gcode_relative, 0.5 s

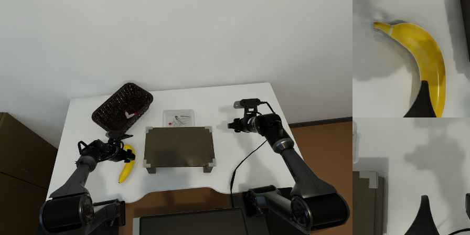R 276 -262 201, 47 0 -88, 0 -100 0, 43. L 221 237 86, 20 -32 -93, -26 -93 26, 57. Camera -108 25 924, 52 -2 -85, -7 -100 -2

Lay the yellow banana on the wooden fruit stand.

T1 G91 G1 X0.0 Y0.0 Z0.0 A0.0 B0.0 C0.0 S44.1
T2 G91 G1 X8.7 Y-7.5 Z-48.4 A-5.0 B1.4 C10.5 S57.7
